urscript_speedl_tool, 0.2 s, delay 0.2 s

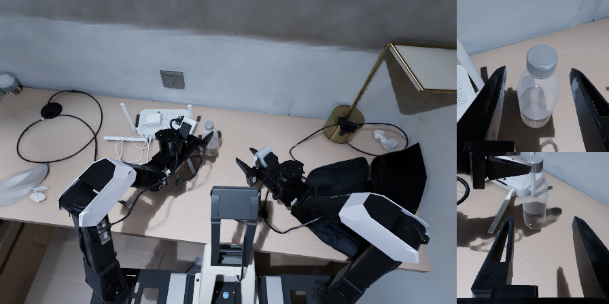R 67 714 379, -61 22 76, 78 0 62, 50. L -66 742 488, 47 29 83, 87 0 -49, 53. Camera 926, 2 88 48, 100 -2 0

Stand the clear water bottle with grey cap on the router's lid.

speedl(in_tool([0.000, 0.000, 0.000, 0.00, 0.00, 0.00]), a=5) # right
rq_move(137) # right
speedl(in_tool([0.002, 0.000, 0.046, 0.00, 0.00, 0.00]), a=5) # left
rq_move(141) # left
